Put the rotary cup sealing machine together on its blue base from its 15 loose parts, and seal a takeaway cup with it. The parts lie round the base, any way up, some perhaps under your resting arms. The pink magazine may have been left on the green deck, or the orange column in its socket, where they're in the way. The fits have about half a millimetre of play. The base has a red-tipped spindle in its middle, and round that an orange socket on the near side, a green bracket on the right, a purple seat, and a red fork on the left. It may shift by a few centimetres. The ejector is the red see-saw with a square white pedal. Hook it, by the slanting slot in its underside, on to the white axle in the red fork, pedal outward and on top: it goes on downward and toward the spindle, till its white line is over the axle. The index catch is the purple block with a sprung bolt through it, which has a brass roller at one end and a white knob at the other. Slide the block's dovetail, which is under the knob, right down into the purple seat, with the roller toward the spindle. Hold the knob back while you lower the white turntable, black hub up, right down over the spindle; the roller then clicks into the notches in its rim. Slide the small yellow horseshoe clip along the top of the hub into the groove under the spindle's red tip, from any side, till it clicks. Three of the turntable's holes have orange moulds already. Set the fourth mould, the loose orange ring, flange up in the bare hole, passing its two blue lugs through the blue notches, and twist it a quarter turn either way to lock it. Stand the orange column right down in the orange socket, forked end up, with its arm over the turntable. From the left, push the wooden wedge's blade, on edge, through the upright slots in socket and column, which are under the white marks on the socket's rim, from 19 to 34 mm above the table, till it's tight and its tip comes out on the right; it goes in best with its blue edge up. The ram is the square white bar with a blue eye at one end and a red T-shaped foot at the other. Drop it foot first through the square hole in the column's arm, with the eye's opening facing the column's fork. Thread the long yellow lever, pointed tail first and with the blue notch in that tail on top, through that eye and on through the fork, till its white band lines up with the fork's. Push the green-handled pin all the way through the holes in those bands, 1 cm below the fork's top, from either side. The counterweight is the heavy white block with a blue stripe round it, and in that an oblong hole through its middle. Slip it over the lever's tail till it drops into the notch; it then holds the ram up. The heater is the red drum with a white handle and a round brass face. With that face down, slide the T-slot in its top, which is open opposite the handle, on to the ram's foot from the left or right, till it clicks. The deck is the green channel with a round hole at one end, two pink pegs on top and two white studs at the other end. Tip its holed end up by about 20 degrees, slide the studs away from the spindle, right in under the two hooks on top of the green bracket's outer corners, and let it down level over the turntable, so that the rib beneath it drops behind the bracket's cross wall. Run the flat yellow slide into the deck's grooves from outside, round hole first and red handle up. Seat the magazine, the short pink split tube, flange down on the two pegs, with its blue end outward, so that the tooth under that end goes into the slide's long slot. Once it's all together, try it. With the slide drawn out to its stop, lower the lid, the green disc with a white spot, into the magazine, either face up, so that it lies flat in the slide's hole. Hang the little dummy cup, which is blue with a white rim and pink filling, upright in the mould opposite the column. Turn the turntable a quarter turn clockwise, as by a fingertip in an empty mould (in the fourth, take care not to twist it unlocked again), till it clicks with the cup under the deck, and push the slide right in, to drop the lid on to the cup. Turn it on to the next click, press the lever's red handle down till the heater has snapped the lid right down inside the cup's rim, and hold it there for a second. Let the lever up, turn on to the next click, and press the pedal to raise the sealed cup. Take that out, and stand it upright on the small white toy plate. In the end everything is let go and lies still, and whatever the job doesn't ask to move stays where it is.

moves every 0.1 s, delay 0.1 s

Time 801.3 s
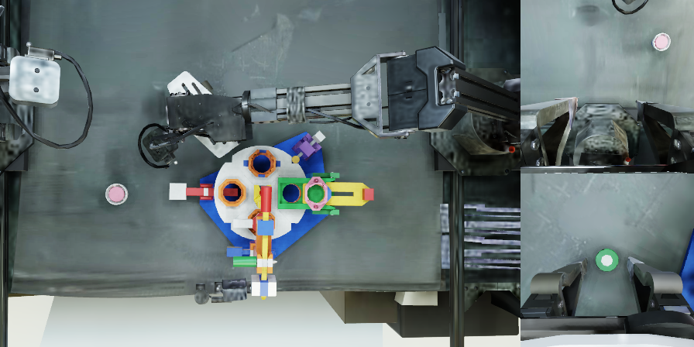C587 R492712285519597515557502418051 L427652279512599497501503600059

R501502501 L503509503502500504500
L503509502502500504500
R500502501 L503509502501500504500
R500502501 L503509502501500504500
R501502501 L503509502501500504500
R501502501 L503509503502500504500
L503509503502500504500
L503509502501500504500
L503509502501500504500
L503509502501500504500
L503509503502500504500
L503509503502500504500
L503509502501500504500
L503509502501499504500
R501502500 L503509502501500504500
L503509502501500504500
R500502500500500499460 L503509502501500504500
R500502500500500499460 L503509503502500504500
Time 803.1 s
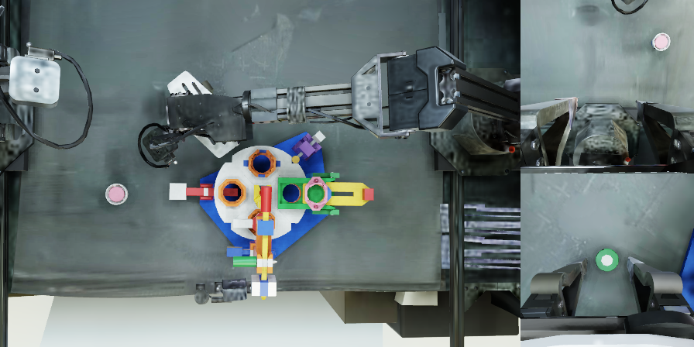C587 R492712286519597515556502417038 L427652279512599496501503600059

R501501500500500499462 L503509503502500504500
R500501498500499499472 L503509502501500504500
R500501498500499499472 L503509502501500504500
R500501498500499499472 L503509502501500504500
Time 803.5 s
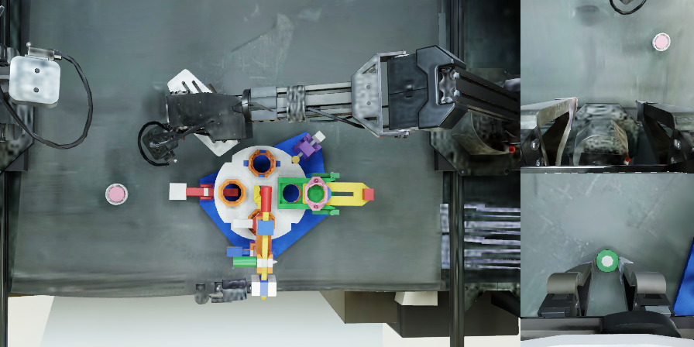C587 R492712286519597516556502417029 L427652279512599496501503600059

R500501497 L503509503502499504500
R500501497 L503509503502500504500
R499502497 L503507502501500503500
R500501497 L502506502
R499501497 L502505502
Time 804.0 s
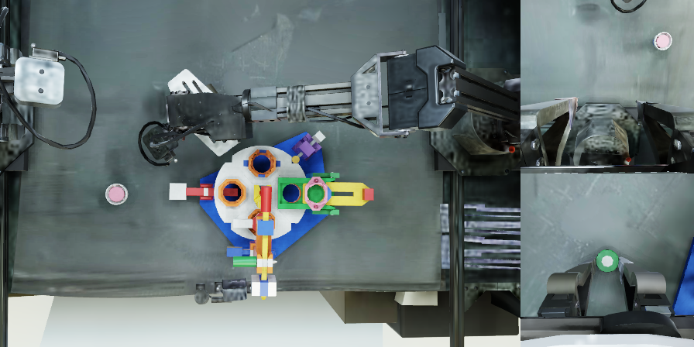C587 R492712286519597516556502417029 L428653279510599497501503600059

R499501497 L502505502
R499502497 L502505502
R499501497 L502505502
R500501497 L502505502
R499502497 L502505502
R499501497 L501503502
R499501497 L500502502
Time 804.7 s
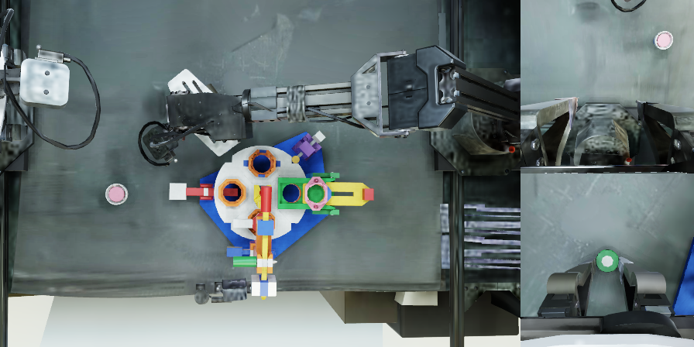C587 R492712286519597516556502417029 L428653279509600497501503600059

R500501497 L500502501
R500501497 L500502501
R499502497 L500502501
R499501497 L500502501
R500501497 L500502501
R499501497 L500502501
R499501497 L500502501
R499502497
R500501497
R500501497
R499501497
R499501497
R499501497
R499485497
R499469497500499501490
R499454490500495504490
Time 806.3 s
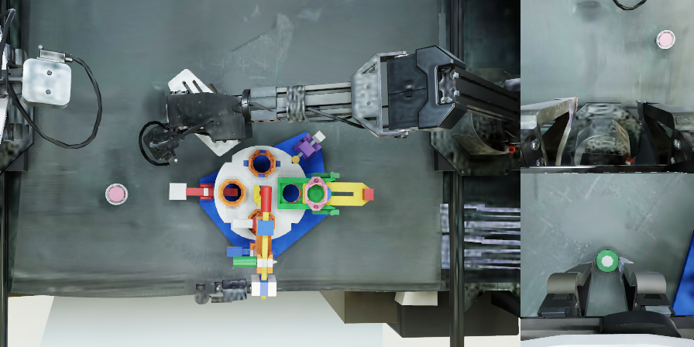C587 R493711286521596516556502417029 L428654280508600497501503600059

R497441483499491508490
R499435474499488510490
R503436469499486510490
R508437467500485510490
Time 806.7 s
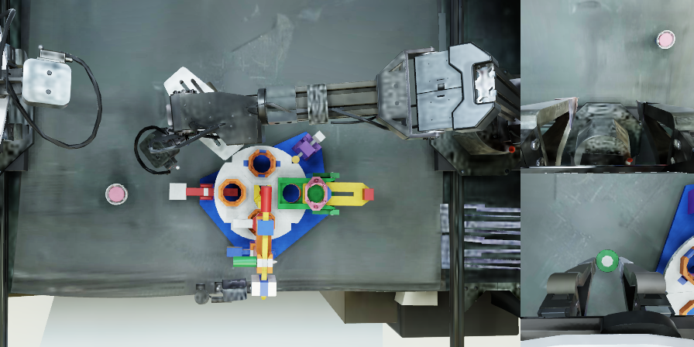C587 R493694282513598517562505422029 L428654280508600497501503600059

R511438468500485510490
R514438469500485510490
R517440471499485510490
R521443472499485510490
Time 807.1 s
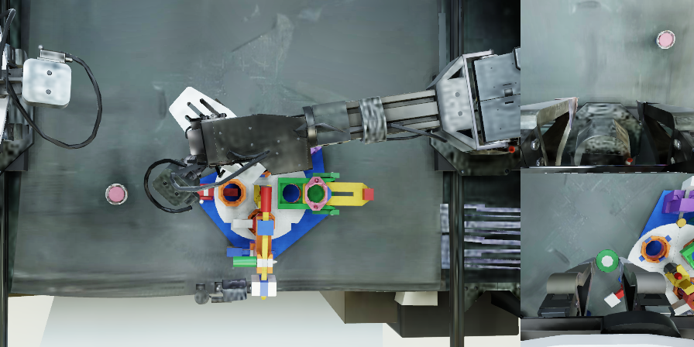C587 R496673272499598517574513434029 L428654280508600497501503600059

R523446472499485510490
R526457473500484507490
R528469472501483504490
R530490473503482499490
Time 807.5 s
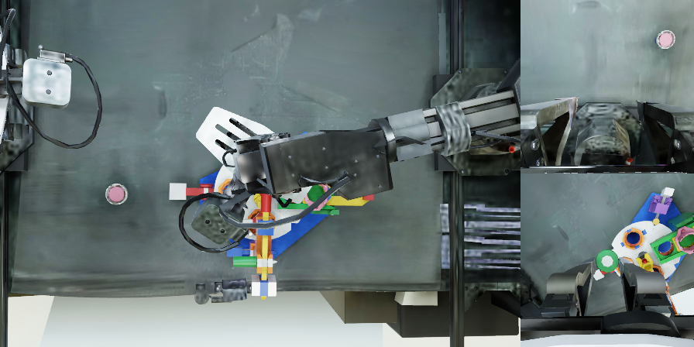C587 R505655262486598515584520450029 L428654280508600497501503600059

R532505473504482495490
R522509481503487495490
R522513484503488494490
R525517484504486492490
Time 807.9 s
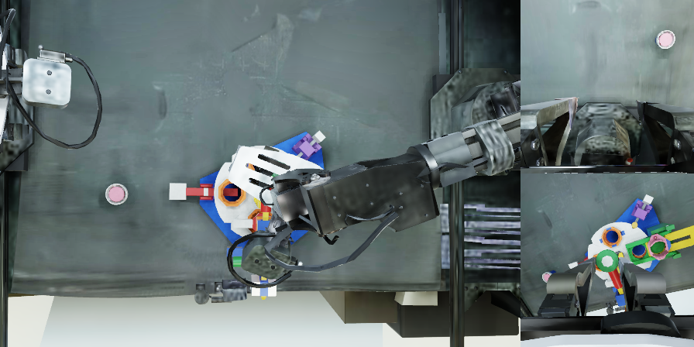C587 R513657255488598517592517464029 L428654280508600497501502600059

R522515486504488494490
R524516484504487493490
R528519485505485492490
R523515488504488493490
